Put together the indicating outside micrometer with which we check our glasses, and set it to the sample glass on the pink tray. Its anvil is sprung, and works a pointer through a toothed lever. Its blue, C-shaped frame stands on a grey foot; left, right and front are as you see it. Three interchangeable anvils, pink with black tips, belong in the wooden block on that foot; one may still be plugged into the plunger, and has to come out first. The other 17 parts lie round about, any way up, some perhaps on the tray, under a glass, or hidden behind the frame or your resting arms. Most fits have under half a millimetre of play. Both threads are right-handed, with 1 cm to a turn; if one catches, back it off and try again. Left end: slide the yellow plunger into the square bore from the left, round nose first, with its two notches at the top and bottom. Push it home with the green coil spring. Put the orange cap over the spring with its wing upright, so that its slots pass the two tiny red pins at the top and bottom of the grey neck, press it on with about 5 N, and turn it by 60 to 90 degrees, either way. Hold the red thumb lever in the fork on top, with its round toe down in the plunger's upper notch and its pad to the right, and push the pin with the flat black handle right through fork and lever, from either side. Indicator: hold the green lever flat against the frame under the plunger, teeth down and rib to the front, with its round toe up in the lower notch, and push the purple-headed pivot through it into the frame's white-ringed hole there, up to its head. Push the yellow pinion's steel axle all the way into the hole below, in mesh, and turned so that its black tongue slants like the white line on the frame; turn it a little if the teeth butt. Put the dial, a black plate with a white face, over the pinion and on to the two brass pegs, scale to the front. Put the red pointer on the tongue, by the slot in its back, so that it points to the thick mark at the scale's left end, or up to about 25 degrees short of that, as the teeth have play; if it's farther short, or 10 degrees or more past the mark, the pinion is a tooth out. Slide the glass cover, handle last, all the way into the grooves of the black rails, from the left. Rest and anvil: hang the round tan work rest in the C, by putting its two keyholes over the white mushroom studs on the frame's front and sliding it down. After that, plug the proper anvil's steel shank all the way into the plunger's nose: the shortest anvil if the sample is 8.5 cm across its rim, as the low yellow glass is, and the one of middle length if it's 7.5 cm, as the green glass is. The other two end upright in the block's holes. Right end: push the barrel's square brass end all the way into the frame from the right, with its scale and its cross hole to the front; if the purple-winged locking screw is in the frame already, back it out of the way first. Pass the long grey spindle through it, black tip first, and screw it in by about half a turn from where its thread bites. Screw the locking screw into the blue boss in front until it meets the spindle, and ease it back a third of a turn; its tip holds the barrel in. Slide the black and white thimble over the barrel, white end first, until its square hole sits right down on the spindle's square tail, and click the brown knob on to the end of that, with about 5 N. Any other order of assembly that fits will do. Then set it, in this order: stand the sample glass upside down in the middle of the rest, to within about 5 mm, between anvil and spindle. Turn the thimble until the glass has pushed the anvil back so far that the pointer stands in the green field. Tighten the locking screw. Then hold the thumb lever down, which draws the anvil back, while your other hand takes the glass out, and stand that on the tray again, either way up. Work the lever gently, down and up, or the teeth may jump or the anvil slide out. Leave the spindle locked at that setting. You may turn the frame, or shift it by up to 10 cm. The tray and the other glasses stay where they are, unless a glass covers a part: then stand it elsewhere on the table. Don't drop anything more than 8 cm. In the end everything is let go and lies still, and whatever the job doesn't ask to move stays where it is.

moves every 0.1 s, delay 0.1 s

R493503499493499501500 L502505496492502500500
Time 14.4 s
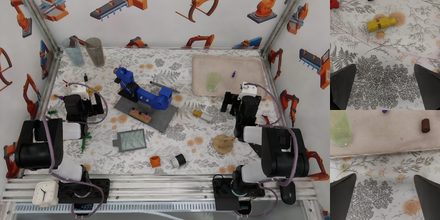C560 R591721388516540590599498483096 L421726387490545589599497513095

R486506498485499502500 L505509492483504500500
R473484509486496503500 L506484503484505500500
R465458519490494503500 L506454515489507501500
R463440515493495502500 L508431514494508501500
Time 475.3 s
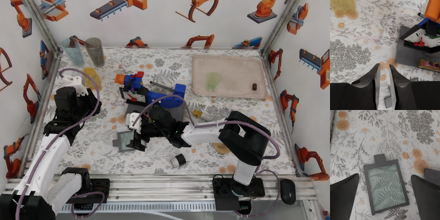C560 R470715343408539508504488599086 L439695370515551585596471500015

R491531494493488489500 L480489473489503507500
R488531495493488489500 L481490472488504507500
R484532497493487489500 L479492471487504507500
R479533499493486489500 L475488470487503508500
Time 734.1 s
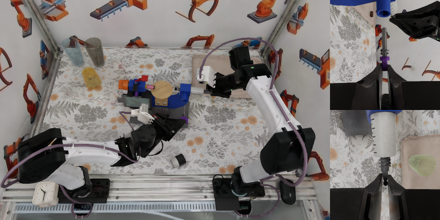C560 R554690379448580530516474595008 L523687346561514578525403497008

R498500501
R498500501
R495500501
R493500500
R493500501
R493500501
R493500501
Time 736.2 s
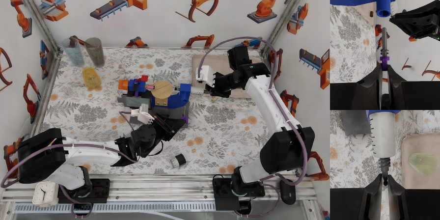C560 R554690379450582529517476596008 L523687346561514578525403497008

R491502484473502508493
R491501483469503510493
R491500483468504511493
R491499486473504511493
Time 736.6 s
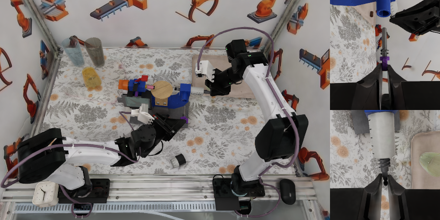C560 R554690378450586513519496598008 L523687346561514578525403497008

R491499489476505511493
R491499492480505510493
R492499495481505510493
R492499498483505510493
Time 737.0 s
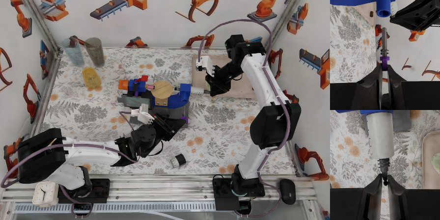C560 R554690378448586503521509597008 L523687346561514578525403497008

R492499498486505510493
R492499498489504509493
R492499498492504508493
R492499498493504508493
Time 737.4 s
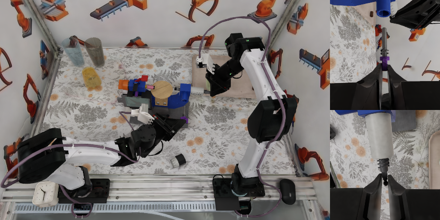C560 R554691378447585497522517596009 L523687346561514578525403497008

R492499499493504508493
R492499499493504508493
R492499499494503508493
R492499499494503508493
R492499499494503508493
R492499499494503508493
R492499499494503508493
R492499499494503508493
R492499499494503508493
R492499499494503508493
R495500501496502506493
R497501502498501503493
R498502503499501502493
R497501502499501503514
R496500500499501503514
R496500499499500503512
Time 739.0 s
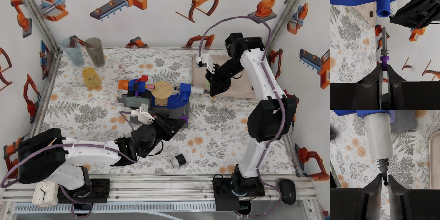C560 R552690379445583498523517596015 L523687346561514578525403497008

R506503495497500498500
R507503493496499498500
R507503493496499498500
R507503493497499499500
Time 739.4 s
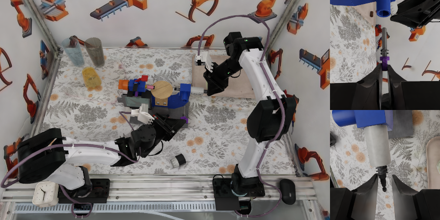C560 R551690380444583499523517596021 L523687346561514578525403497008

R507503493497499499500
R507503494497499499500
R506503495497499499500
R506503495497499499500
R506503495497499499500
R505503496
R505503497
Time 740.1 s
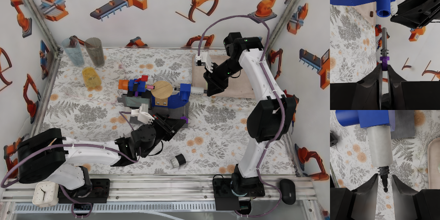C560 R550690379442582497521519596021 L523687346561514578525403497008

R506503499499501497500
R506502500500501497500
R506502501500501497500
R506501501
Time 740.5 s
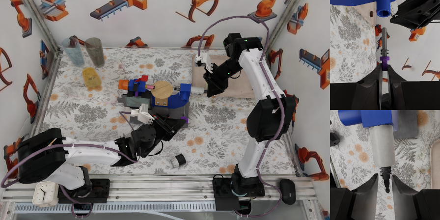C560 R551690378442582496521520596021 L523687346561514578525403497008

R505501501
R504501501
R502501501
hold
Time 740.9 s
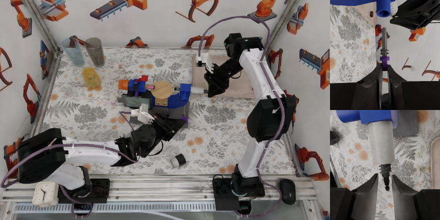C560 R552690378444583496522520596021 L523687346561514578525403497008

hold
hold
hold
hold
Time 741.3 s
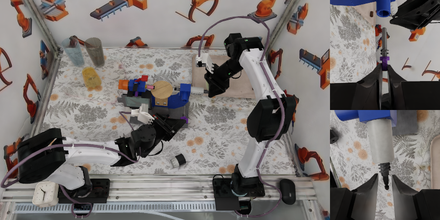C560 R552691378445583496522519596021 L523687346561514578525403497008

L499499502501499499493
L499498504
L498498506501498499493
L498498508502497499493
L499499508
L500499508501498500493
L500501510
L500501512
L501501513
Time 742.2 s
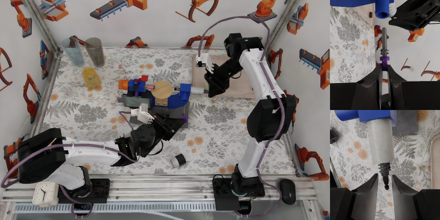C560 R552691378445583496522519596021 L523687347561513578524403497008

L502501514
L503500512
L504498508
L505497505
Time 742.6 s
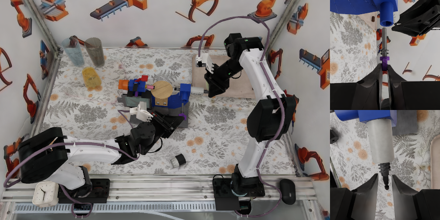C560 R552691378445583496522519596021 L522688350559514580525403498008

L505497504
L505497505
L505497505
L504497504
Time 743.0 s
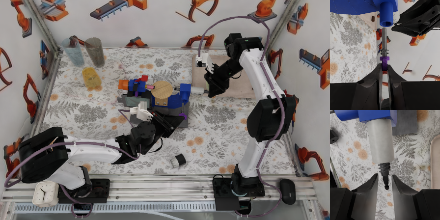C560 R552691378445583496522519596021 L522688350559514580525403498008

L503497502
L501497501
L501498501
hold
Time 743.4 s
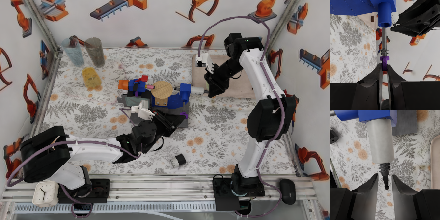C560 R552691378445583496522519596021 L523687351559513579525403497008

hold
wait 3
L501500501
L501500503
L501500505
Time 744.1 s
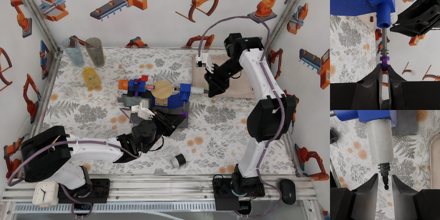C560 R552691378445583496522519596021 L524687351559513579525403497008

L501500506
L501500505
L502500506500499500493
L501500507
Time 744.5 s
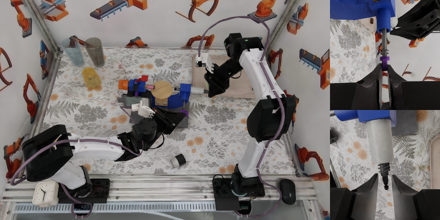C560 R552691378445583496522519596021 L524687354559513580525403497008

L501500505
L500500503
hold
hold
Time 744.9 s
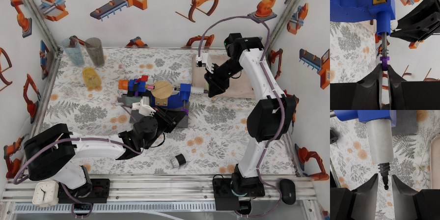C560 R552691378445583496522519596021 L524687355558513580525403497008

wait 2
L501500502501501500493
L501500504
L501500506
L501499506
L501499507500500500493
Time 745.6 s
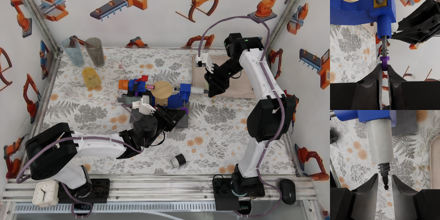C560 R552691378445583496522519596021 L524687357558513580525403497008

L501499506
L500499504
hold
hold
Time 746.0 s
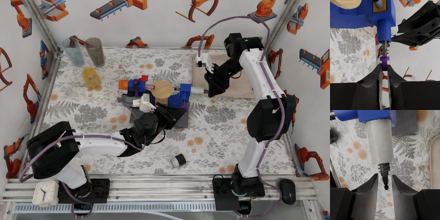C560 R552691378445583496522519596021 L524687358559512580525403497008

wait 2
L500499501
L501499502
L501499503
L501499505
L501499507
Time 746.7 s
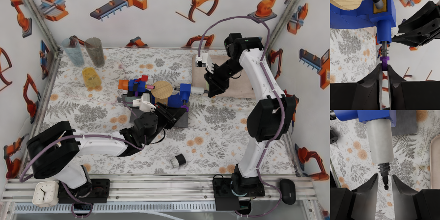C560 R552691378445583496522519596021 L524687359558513580525403497008

L500499507
L500499505
L500499502
hold
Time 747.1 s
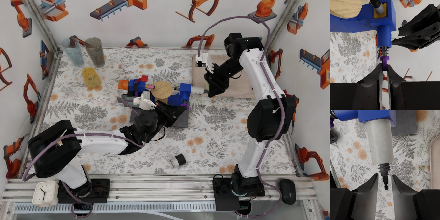C560 R552691378445583496522519596021 L524687361559513580525403497008

hold
L501499501
L501499502
L501499503
L501499503
L501499504
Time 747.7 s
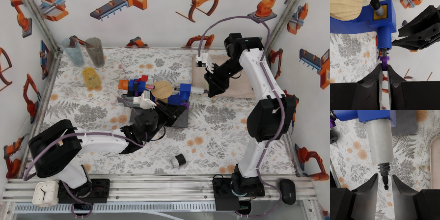C560 R552691378445583496522519596021 L525687361558513580525403497008

L500499506
L500499505
L500499503
L500499503
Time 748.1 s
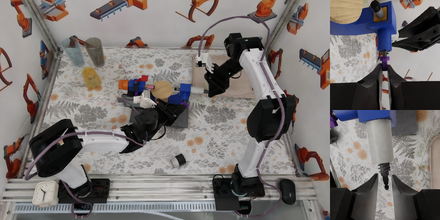C560 R552691378445583496522519596021 L525687362558513580525403497008

L500499503
L500499503
L500499503
L500499503
L500499503
L500499503
L500499503
L500499503
L500499503
L500499503
L500499502
L500499501
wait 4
L499502501500499508493
L499505501501499516493
L497508501501499524493
L494511499501499529493
L490514497501498532493
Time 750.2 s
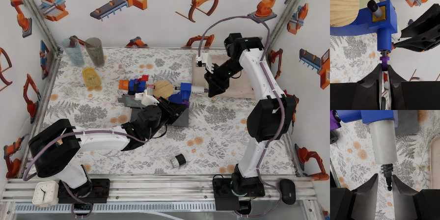C560 R552691378444583496522519596021 L526687363557519580536407496008

L487516497501498533493
L492508497503498532493
L498499497504499530493
L497499498503498523493
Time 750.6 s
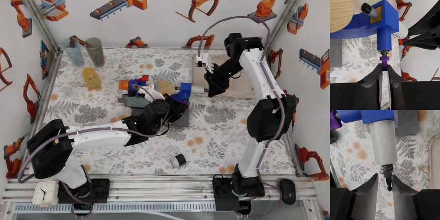C560 R552691378444583497522519596021 L526687363552532580558419494008

L496500499503497514493
L496500499503498507493
L496500499503497504493
L496499499502497503493
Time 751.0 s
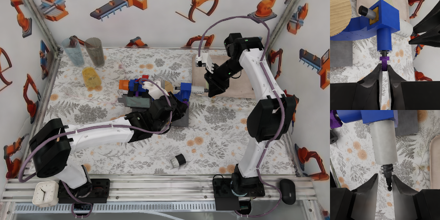C560 R552691378444583497522519596021 L526687363548537580569428493007

L496499499502497502493
L496499499502497502493
L496499499501497502493
L497499500
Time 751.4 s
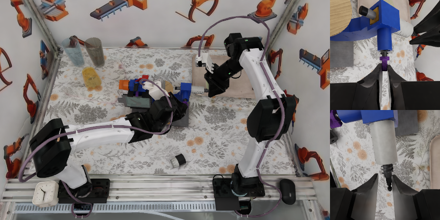C560 R552691378444583497522519596021 L526687363546537581570429493008

L497499500
L497499501
L497499501
L497499502
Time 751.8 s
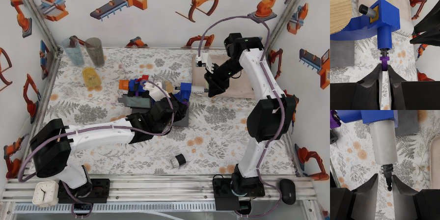C560 R552691378444583497522519596021 L526687362545537581571430493008

L497499502
L498500501
L499500500500500500493
L500500499500500500514
L500500500500500500506
hold
L503504496498504500500
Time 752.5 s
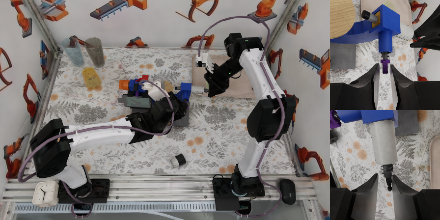C560 R552691378444583497522519596021 L525686364542536583571430494015

L505505494498505499500
L506505493498505499500
L506505493498505500500
L505505494498505500500
L503505496498503500500
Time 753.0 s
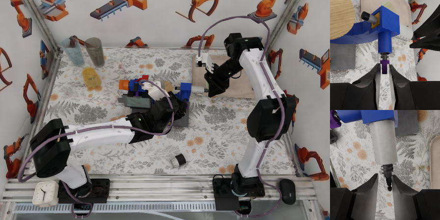C560 R552691378444583497522519596021 L525686364543536583571430494014

L501505497
L500504498
L499504499
L498504500
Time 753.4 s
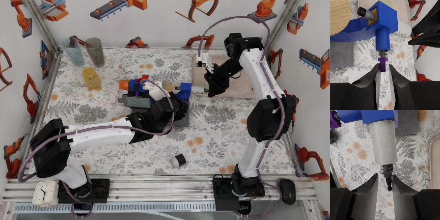C560 R552691378444583497522519596021 L526686363545536582570429493014

L498504500
L498504500
L499503499
L499503500
hold
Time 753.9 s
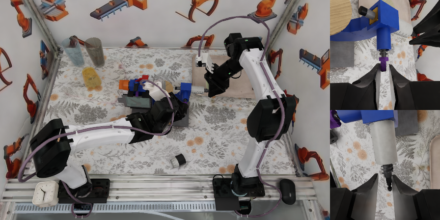C560 R552691378444583497522519596021 L526686363545537581571430493014

hold
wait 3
R503499496 L490501503498502507500
R505498493500499500500 L481501507497504514500
R507499489501498499500 L473491512497503515500
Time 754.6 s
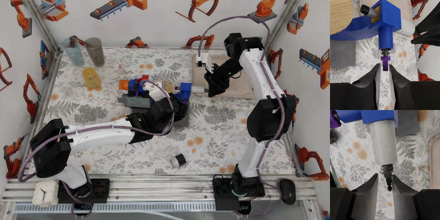C560 R552691378444583497522519596021 L526687362546539580572431493014

R510499485502498497500 L465480519499501515500
R513499482503499496500 L458473524500498515500
R512498483502499496500 L465480519501497513500
R509502480503501492500 L472477511501500510500
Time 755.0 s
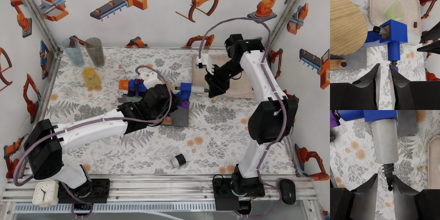C560 R552691378444583499521515597022 L517683369541545579578438495014

R506506477504502488500 L473474508500501509500
R504509474507503484500 L469465511501501508500
R504507475502504486500 L475466511502500505500
R498511467500503487515 L474466506502501505500
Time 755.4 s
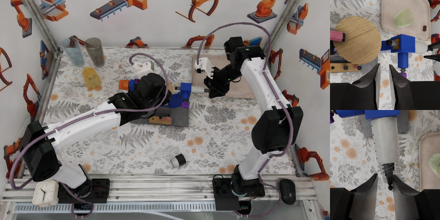C560 R553691378450586511521500598023 L509677373536549580583445497014

R492515460500502489515 L471469503500502507500
R487517455503500488509 L465466505500502508500
R488514460499500492500 L472470504501501506500
R487516459497500493500 L471470499501502505500
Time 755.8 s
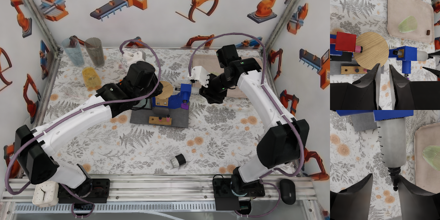C560 R552693374462590523523485596039 L500670376532551580586449498014

R487518460498499494500 L469472496500502506500
R486520457500498492500 L463468497500502507500
R486519457495497495500 L471471498501501505500
R487519460495497495500 L471471493501502505500
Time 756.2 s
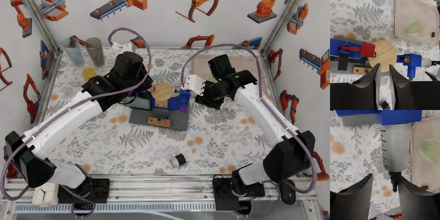C560 R551693370472590534522471593039 L491664377529553580588453499014

R488520465497498495500 L468474489500502506500
R488521464500497494500 L461472488500501507500
R488521465496496496500 L469475490501501505500
R488520467497496496500 L469476486501502505500
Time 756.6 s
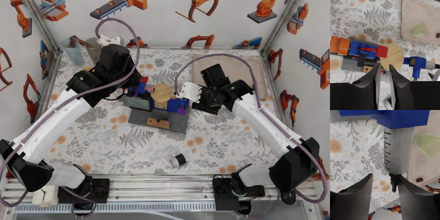C560 R551694367481588544522460589040 L482657375526555580590457500014

R488521471499496495500 L467479484500503506500
R488521471501496494500 L461479483500503508500
R487520472502496494500 L457479482500503508500
R486519475503496494500 L455482481501504509500
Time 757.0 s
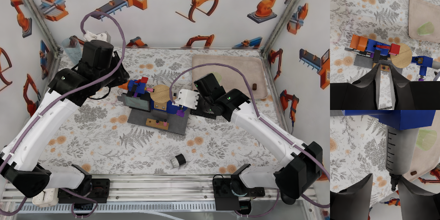C560 R551694365489584553519450584040 L471653372523557579592461501014

R486519478504496495500 L458487482500504509500
R486516479506496496500 L459493484500505510500
R485514480507496498500 L459497487500505511500
R485513482507496499500 L461500489501505511500
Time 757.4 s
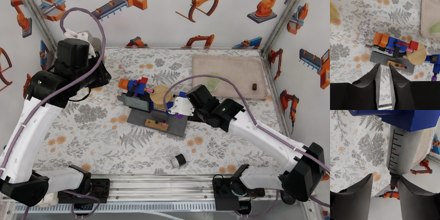C560 R550693362499577563515437577040 L457651369518559579595468502014

R485509484508497501500 L462506491501505511500
R485506486510498502500 L463513493499504512500
R485503486512498503500 L464518496499504512500
R486500487514499505500 L466521495498504511500
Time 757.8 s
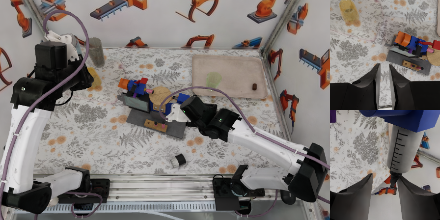C560 R549693360502569573512428568040 L443653367511560579597478504014

R487497488515499506500 L468523494498505511500
R489495489516500507500 L469520494499505510500
R492494489516502508500 L471520494500505509500
R495493489516503509500 L471520494501505509500
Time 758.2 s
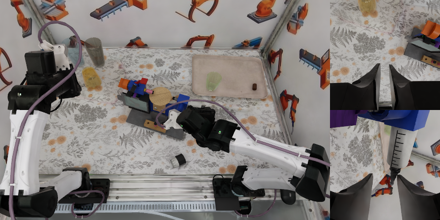C560 R546691356500558581511419558039 L430663364504566575599487506014

R498490492518506510500 L472521494502505509500
R504486498518508509500 L482509499504506507500
R506480500520510511500 L483509498504506507500
R507477499522510512500 L481511497504506507500
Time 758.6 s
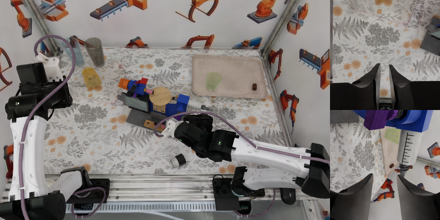C560 R544692351495551586514415551039 L421672360500570572600494506014

R506476496524510513500 L474520492502504507500
R507479498520510511500 L482512496503505506500
R504478497522510513500 L486510496502502504500
R500477494525510515500 L486510495501498502500
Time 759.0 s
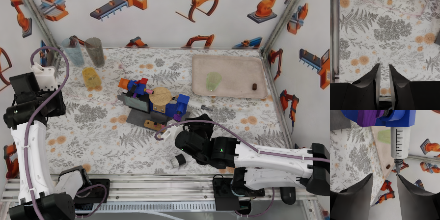C560 R543689349494540591520411541039 L414679355497572569600497508014

R491477495528511519500 L489507496502498501500
R486475498529513523500 L493501500
R480477507525516527500 L499495505504502502500
R478480511521515526500 L499493506504503502500
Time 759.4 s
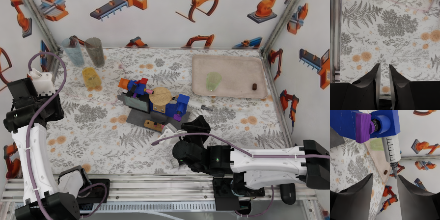C560 R537687348491521597532408523039 L412683353494574567599497511014

R482480511516514526500 L499493506504502502500
R492487510513513522500 L499494506504502502500
R502492510510514517500 L499494505503502502500
R506498510508513513500 L500495504503502501500
